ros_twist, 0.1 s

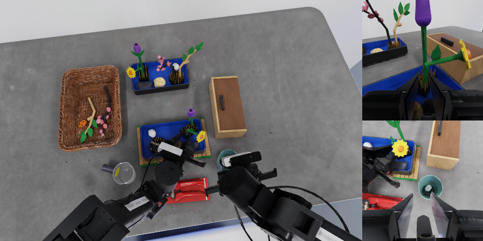R 244 -142 132, 58 6 -81, 11 -99 1, 28. L 375 -46 60, 85 -47 -24, -49 -87 -1, 19. Camera 161 0 743, 36 -5 -93, -13 -99 0

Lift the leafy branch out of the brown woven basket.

right_twist: {linear: {x: 0.000, y: 0.000, z: 0.000}, angular: {x: 0.00, y: 0.00, z: 0.00}}
right_gripper: {position: 0.030}
left_twist: {linear: {x: -0.013, y: 0.006, z: 0.000}, angular: {x: 0.00, y: 0.00, z: 0.00}}
left_gripper: {position: 0.020}
